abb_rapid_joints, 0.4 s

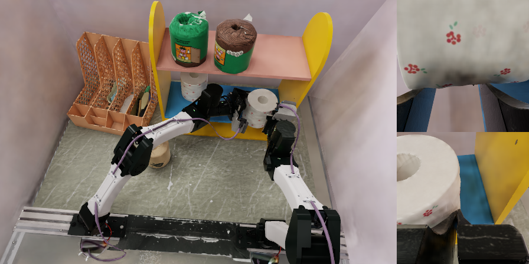R joints 3 72 37 27 10 2, 407 -315 209, 98 -13 -13, -13 -99 -1, 0. L joints -45 138 118 10 27 86, 472 -218 216, 30 -94 -17, -20 11 -97, 55. Camera -127 -50 933, 52 1 -85, 7 -100 2
T_ROB_R: MoveAbsJ [2.5,71.8,36.9,26.9,9.7,1.7], vmax, fine, tool0;
T_ROB_R: g_MoveTo 0.0;
T_ROB_L: MoveAbsJ [-45.3,137.6,117.5,9.7,27.5,86.3], vmax, fine, tool0;
T_ROB_L: g_MoveTo 55.2;

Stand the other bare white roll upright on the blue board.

T_ROB_R: MoveAbsJ [2.7,81.8,44.7,36.5,1.0,3.7], vmax, fine, tool0;
T_ROB_L: MoveAbsJ [-44.9,147.3,133.6,3.9,35.1,87.7], vmax, fine, tool0;
T_ROB_L: g_MoveTo 54.8;
